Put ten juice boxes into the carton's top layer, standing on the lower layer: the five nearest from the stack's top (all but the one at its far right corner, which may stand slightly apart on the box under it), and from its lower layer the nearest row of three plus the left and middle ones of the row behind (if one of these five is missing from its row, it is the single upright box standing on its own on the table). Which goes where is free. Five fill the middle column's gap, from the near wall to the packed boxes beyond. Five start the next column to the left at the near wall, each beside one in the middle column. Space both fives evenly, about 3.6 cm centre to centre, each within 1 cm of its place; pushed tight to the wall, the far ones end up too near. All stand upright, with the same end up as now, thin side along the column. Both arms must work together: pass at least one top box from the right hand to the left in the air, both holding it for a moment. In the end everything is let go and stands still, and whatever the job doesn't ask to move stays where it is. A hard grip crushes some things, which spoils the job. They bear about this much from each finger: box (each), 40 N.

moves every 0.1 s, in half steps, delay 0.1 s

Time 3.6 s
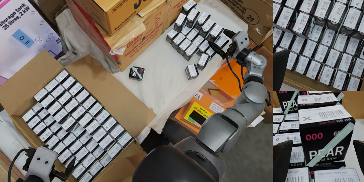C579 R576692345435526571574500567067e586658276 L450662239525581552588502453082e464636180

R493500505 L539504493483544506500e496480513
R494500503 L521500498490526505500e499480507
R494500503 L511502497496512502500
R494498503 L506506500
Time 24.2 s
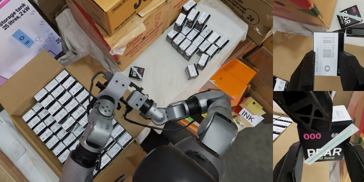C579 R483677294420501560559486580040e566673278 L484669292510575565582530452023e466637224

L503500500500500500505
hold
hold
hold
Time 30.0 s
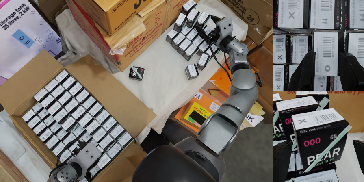C579 R566691359444525579582499558067e580655284 L469689235538587531570495429023e465635178

R496508496 L499504501
R496508496 L499504501
R496506496 L499504501
R496504499
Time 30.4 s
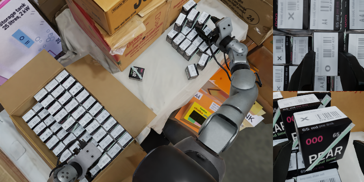C579 R565692359444526578581499558067e580656284 L469689235538587531570495429023e465635178

hold
hold
hold
hold
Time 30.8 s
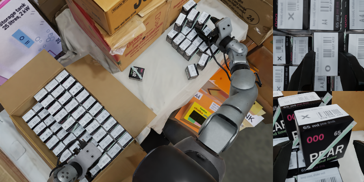C579 R565693359444527578581499559067e580656284 L470689235538587531570495428023e465635178

R499500501
R496500504
R497500503
hold
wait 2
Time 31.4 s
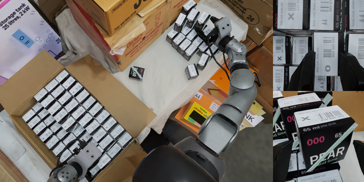C579 R565693359444527578581499559067e579656285 L470689235538587531570495428023e465635178

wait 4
R500500500500500500469 L499502501500500500514
R500500500500500500469 L499502501500500500511
R500500500500500500481 L500502500500500500505
R500500500500500500492
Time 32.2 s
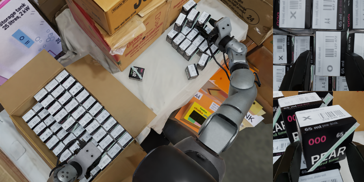C579 R565693359444527578581499559045e580655284 L469689236537587531570496429034e465635178

R500500500500500500492
R500500500500500500492
R505478494 L500486500
R508456488 L500472500
R499424475 L502450504
R482398470506498511490 L505434510503498500500
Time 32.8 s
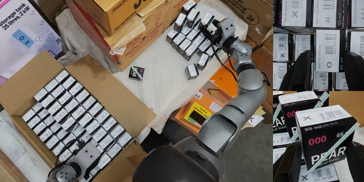C579 R568690356445531577581497559044e584649283 L468687236536588531570496429034e465634178

R450408462510496515490 L508438518506496500500
R428428460513494518490e524448474 L511452521506496500500
R394452443518490516490e517476475 L514464532508494500500
R368464427522484512490 L516468542510492501500
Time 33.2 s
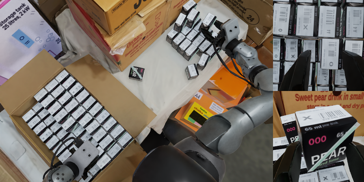C579 R563679348444528578581499559044e591635279 L469677238535587534572499430034e465632179

R348474414522480512490 L521472560514488502500
R353484408520482511490 L524474574517484502500
R359492402517484511490 L527476582520482502500
R362494399516482509490 L526474584521480503500
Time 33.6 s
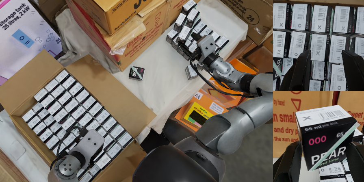C579 R539676334436516575575496566044e591636278 L473673250531584544576506435034e462632185

R366500395514484505490 L526474587521480503500
R367502396516484504490 L523472587523480505500
R366502395516482504490 L520472587523480505500e493524575
R369504395516482501490 L520472587523480505500e500526576
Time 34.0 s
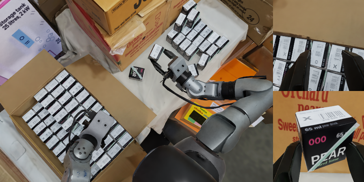C579 R514675318429506570570494572044e586649280 L478670265523578558582516445034e460634197

R370504393516482501490 L520470587523478505500
R371502395517482502490 L516468586523478505500
R395500414516486501490 L514472570519482504500
R420500434514490499490 L508476556516486504500
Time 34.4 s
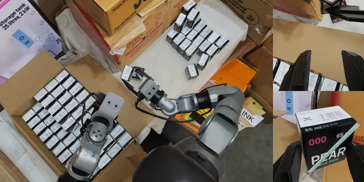C579 R490676301422499562562490578044e573666281 L483666281515571569587525457034e461638211

R458498463508494500490 L501484531510492504500
R482492481506496503490 L499488516506496503500
R495488493 L500488506
R494484495503498506490 L503490506
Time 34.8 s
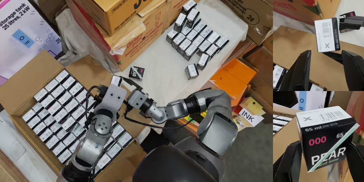C579 R483678295420498560559485579044e566672279 L483665286510568573588528462034e462639215

R494482495502498507490 L504490504
R495482493502498507490 L504490504
R497484494500500506490 L503492503
R496488496 L501496501
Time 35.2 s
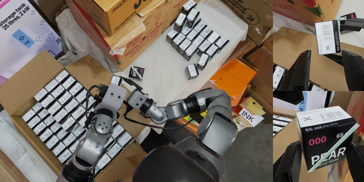C579 R483678295420497560559485579044e565672279 L484664286510567573588528462034e462639215

R497492497
hold
hold
hold
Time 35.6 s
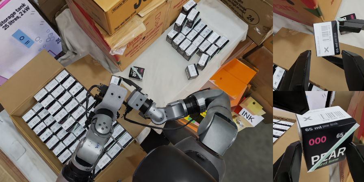C579 R483676294420496560560486579044e565672279 L484664286510567574588528462034e462638216

hold
L503508508501500499516
L503516517501500499516
L504526525500500500509
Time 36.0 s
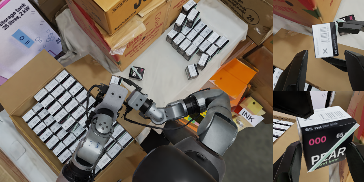C579 R483676294420496560560486579044e565672279 L485664287511566574588528462044e462639216

L501532528
L500528524497498500500
L496524519
L493516510
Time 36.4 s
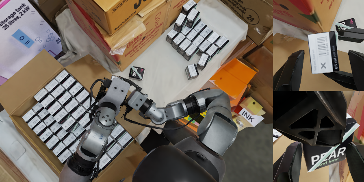C579 R483676294420496560560486579044e565672279 L486668291512567574588527462049e464641219

L496510504
L497506500
L499506499
L499506499
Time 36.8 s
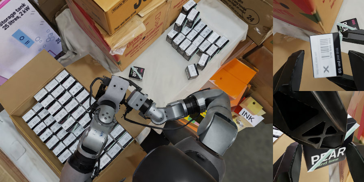C579 R483676294420496560560486579044e565672279 L485669292511567573589526462049e464641220

L499506499
L499504499
hold
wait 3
L499500501500500500469
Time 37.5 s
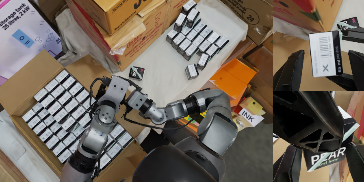C579 R483676294420496560560486579044e565672279 L485670292511567573589527462049e464641220

L499500501501500499469
L500500500501500499482
L501500499500500500493
L501500499500500500494
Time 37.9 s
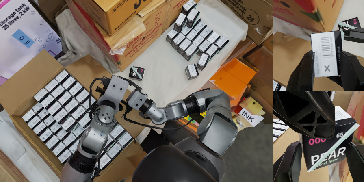C579 R483676294420496560560486579044e565672279 L485670292510567574589527463025e464642220

L501500499500500500494
L501500499500500500504
hold
hold
hold
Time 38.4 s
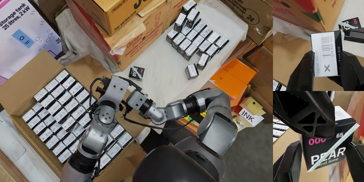C579 R483676294420496560560486579044e565672279 L485670292510566574589528463025e464642220

hold
R500502500500500500517
R500500500500500500517
R500502500500500500512
L500496503
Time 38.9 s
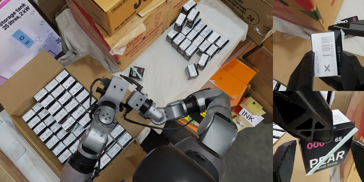C579 R483676294420496560560486579059e565672279 L485670292510567573589527463025e464642220

L500496503
L500496503
L500496503
R521502489 L500496503
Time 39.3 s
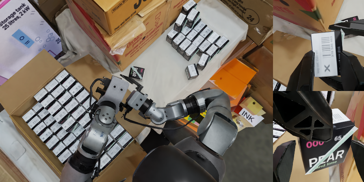C579 R483676294420496560560486579060e566672279 L485670292510567573589527463025e464642220

R542504479
R570502486497500500500 L495496490499504499500
R585500497496502502500 L491496481496506499500
R603502533492506500500 L480492454491512498500
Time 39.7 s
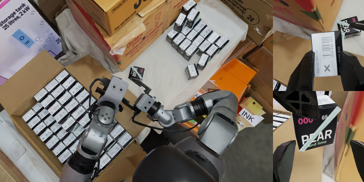C579 R492679293420499560560485579060e573668278 L485670291512567573589526462025e463641218

R613500564490508502500 L471492435489518498500
R614502589486510501500 L463494419486522498500
R610504602485512502500 L470498420484526496500
R608502610485514502500 L470502418484524496500
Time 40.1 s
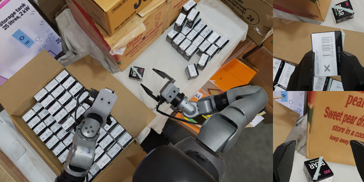C579 R513681303423505564563487577060e586653278 L478668279520572567585521452025e460637207

R614506616486516501500 L469506419484524496500
R618506617486518498500e511452500 L467510418484524496500
R622508618486518498500 L467514418483524495500
R624508620487518496500 L464516415483524495500
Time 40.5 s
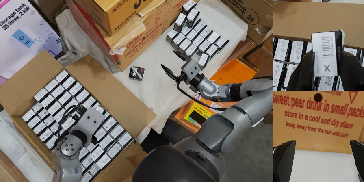C579 R531683321427513567567494574060e589643279 L472667265531576557578514439025e460634195

R625508621490518496500 L463518417483524495500
R631510621488520492500 L461520415481522496500
R635514619487520491500 L460520414481522496500
R616510599488518492500 L466516428484518496500
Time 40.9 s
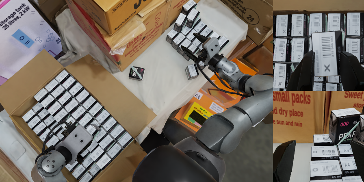C579 R550686339432521571572499569060e589642280 L466669251540580545569506428024e462633186

R601508580490516493500 L474514443487514496500
R567502546494512495500 L485510467491506498500
R546500524497510494500e500512497 L491510481
R526496510501506496500e504504493 L495508490
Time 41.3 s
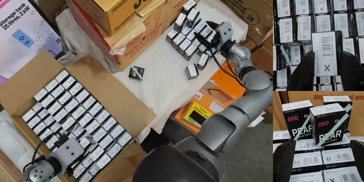C579 R562687351437525573576502565060e587647281 L462670243544582537563502423024e463633183

R517494508503504494500 L497508492
R516492509501504496500 L498508493
R516492506 L498508493
R510492507 L500506494
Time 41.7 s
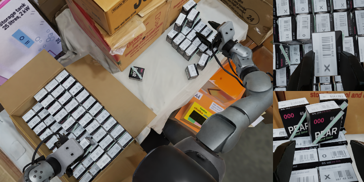C579 R563688351437527573576501565060e587647281 L462671242544582537563501423024e463633183

R510494507 L498504496
R504496504
R503498503
hold
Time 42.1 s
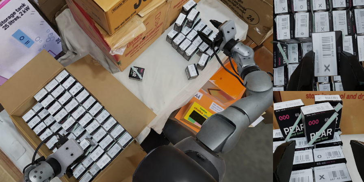C579 R565687352439527574577500564060e587647281 L462671242544582536564500423024e463633183

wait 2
R495506506 L497512500
R489514512 L496524499
R485524516 L497540500
R485534516 L502548504
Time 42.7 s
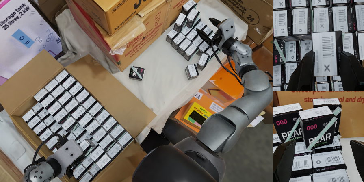C579 R563687354439525575578500563060e586649282 L461674241544582536565498424024e463634183

R485530516 L505552507501504499500
R487526518 L507548507500504497500
R489522512497498494500 L507540507
R492518509 L507532504499500499500
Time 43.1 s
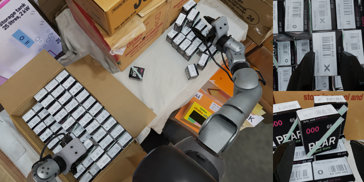C579 R560690358439525575577500563060e581653284 L462683241546582535564496423024e462638184

R495514506 L506524503
R493512505 L506520503
R493512505 L503516503
R492512503 L503512503
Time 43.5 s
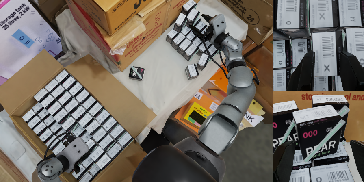C579 R559691360439526575577500563060e578655286 L463688241546582534564495424024e462639184

R492510503 L503506503
R492512503 L503502503
R492512503 L504500504
R493510502 L503500503
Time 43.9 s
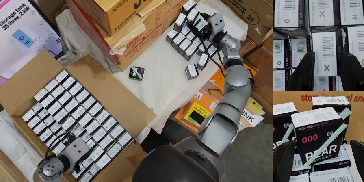C579 R557691362439525575578500563060e575657287 L463689241546582534564495424024e462640184

R497510497 L503500503
R496510496
R494506497
R494506497
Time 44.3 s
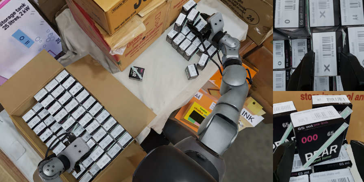C579 R557692362439526575577500563060e574657288 L463689241546582534564496423024e462640184

R494506497
R494504497
R499502499
hold
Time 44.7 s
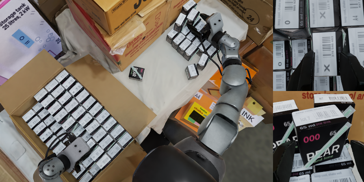C579 R557692362439527574577500564060e574657288 L463689241546582534564496423024e462640184

hold
hold
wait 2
R497500503
R495500506
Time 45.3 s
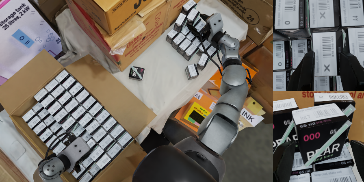C579 R557693362439527574577499564060e573657288 L463689241546582534564496423024e462640184

R496502504
R501504501
R503504497
R501502499
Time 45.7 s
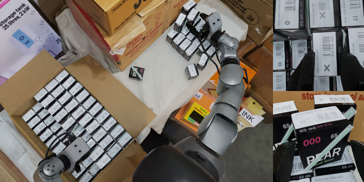C579 R556693362439527574577499564060e572658289 L463689241546582534564496423024e462640184

hold
hold
hold
hold
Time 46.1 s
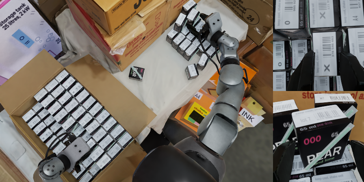C579 R556693362439527574577500564060e572658289 L463689241546582534564496423024e462640184

R500500500500500500475 L500500500501500501514
R500500500500500500475 L500500500501500501510
R501498501500500500487 L500500500500500500505
R501498501500500500492
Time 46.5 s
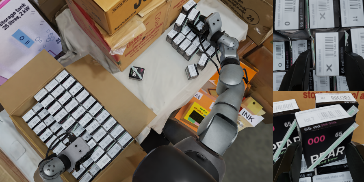C579 R556693362438527574577500564044e572658289 L463689242546582535564496423034e462640184

R501498501500500500492
R500500500501500501492
R504478493 L500486500
R508456488 L500474500
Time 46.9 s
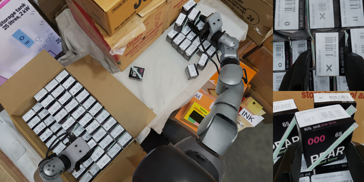C579 R557692362439527574577499564044e573656288 L463689241546582535564496423034e462640184

R493430472500496506490 L502452504
R472404466503496514490 L505436510503498500500
R454412458509496514490 L509440517504496501500
R433430454511494518490 L512452519504494501500
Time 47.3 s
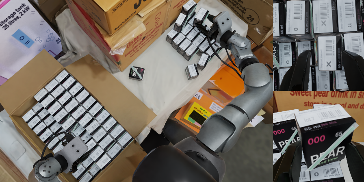C579 R561683356440532573576496564044e585643284 L462681242544583535564498424034e462637184

R404450439515492519490e520468478 L518462528504490501500
R387464422518490516490e516486482 L520466535506488503500
R365472408522486515490 L528472553509484502500
R360474404523484513490 L535476565512480505500
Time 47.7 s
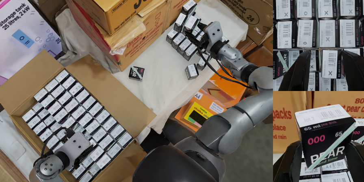C579 R546678345436524573575497566044e589635281 L465675248540582540568502427034e462634185

R370486396519486512490 L538476574512476508500
R376492393516486509490 L540476575512476508500
R378500390514486508490 L538478576512476508500
R380502389514486505490 L535478574512474508500
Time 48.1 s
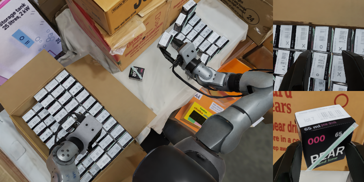C579 R523675328430511570570494571044e587641282 L472671261531580551577511437034e460634194

R380500389516486504490 L534476575513474509500
R380500389516484504490 L533474574513472509500
R380500389519486504490 L530474574513472509500
R382500389519486504490 L528474572512472511500
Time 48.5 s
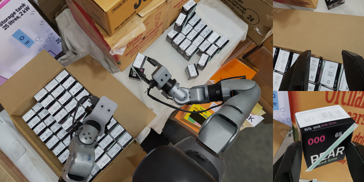C579 R501676310424503565565492576044e580657283 L480667275518577561584521449034e460635207

R403498408516488504490 L522478559509476508500
R428498428513490501490 L516482545507480507500
R463496460510496501490 L502488524504488504500
R484490479506498503490e487516488 L500490511
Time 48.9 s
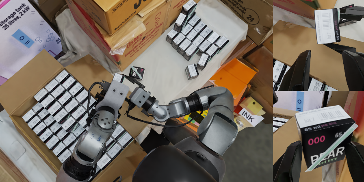C579 R485678296420498560560486579044e567670281 L484664285506574567588527461034e464635219

R495488493 L497492503
R494482495502498507490 L500494503
R493478496500498508490 L500494503
R494480495500498508490 L501494501
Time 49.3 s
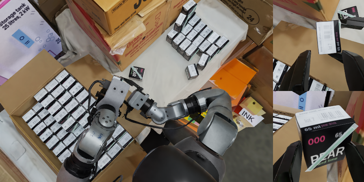C579 R484679295420498560559484579044e566672279 L484664286505574567588528463034e464635220

R496482496499498507490 L501496501
R497488497
R499492499
hold
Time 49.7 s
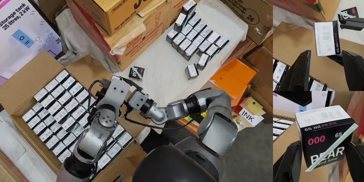C579 R483677294420496559559486579044e566672279 L484663286505574567588528463034e464635221

hold
hold
hold
L502508507501500499516
